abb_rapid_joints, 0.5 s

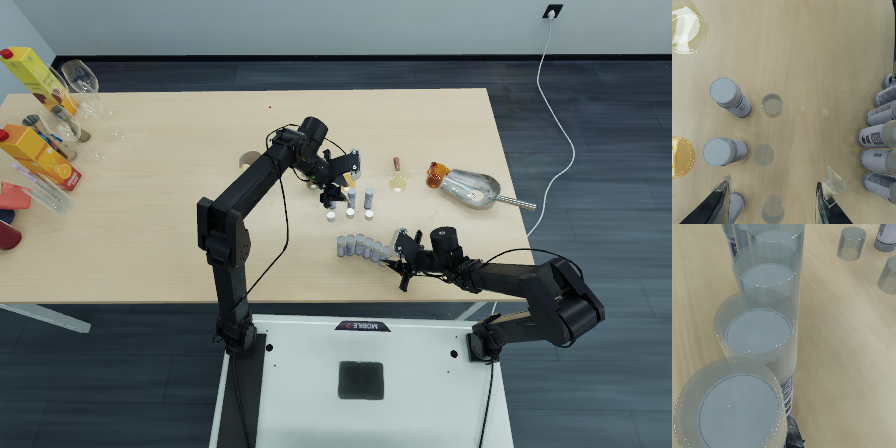R joints 28 80 18 24 -35 -25, 222 -68 42, 27 82 -51, 94 -33 -2, 23. L joints -25 109 101 -63 30 60, 358 50 159, 1 -59 -81, -100 -3 2, 43. Camera -159 45 957, 47 3 -88, 3 -100 -1
T_ROB_R: MoveAbsJ [28.4,79.6,18.0,24.0,-34.7,-24.7], vmax, fine, tool0;
T_ROB_R: g_MoveTo 23.1;
T_ROB_L: MoveAbsJ [-25.2,109.5,100.7,-62.9,30.5,59.6], vmax, fine, tool0;
T_ROB_L: g_MoveTo 43.2;

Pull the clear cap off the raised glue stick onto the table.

T_ROB_R: MoveAbsJ [21.4,71.0,27.1,2.7,-40.3,-30.8], vmax, fine, tool0;
T_ROB_R: g_MoveTo 0.0;
T_ROB_L: MoveAbsJ [-32.6,116.8,110.5,-63.4,27.4,53.5], vmax, fine, tool0;
T_ROB_L: g_MoveTo 43.6;
